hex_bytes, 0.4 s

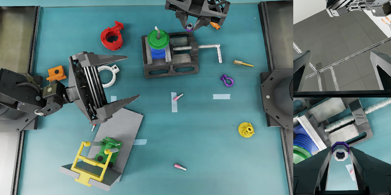R 115 513 332, 1 100 -2, 94 -2 -35, 21. L -45 386 131, 95 -25 20, -28 -33 90, 77. Camera 673, -2 97 23, 100 2 0

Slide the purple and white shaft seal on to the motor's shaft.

6D562C7107F27FB6A4E18800800800800800800000
